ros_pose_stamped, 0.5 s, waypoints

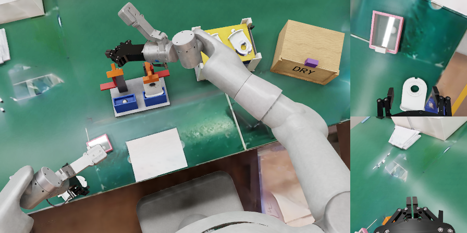R 613 88 181, 45 78 -43, 72 -60 -34, 3. L 307 304 65, 11 -9 -99, -93 -35 -7, 70. Camera 173 37 1036, 22 -8 -97, -33 -94 0
right_pose: {position: {x: 0.6130, y: 0.0883, z: 0.1809}, orientation: {x: -0.799, y: -0.275, z: -0.402, w: 0.352}}
right_gripper: {position: 0.0027}
left_pose: {position: {x: 0.3074, y: 0.3041, z: 0.0653}, orientation: {x: 0.819, y: -0.569, z: 0.070, w: 0.007}}
left_gripper: {position: 0.0701}

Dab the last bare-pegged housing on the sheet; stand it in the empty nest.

right_pose: {position: {x: 0.6130, y: 0.0883, z: 0.1808}, orientation: {x: -0.800, y: -0.274, z: -0.402, w: 0.352}}
right_gripper: {position: 0.0021}
left_pose: {position: {x: 0.2909, y: 0.3463, z: 0.0626}, orientation: {x: 0.784, y: -0.621, z: -0.001, w: 0.000}}
left_gripper: {position: 0.0706}
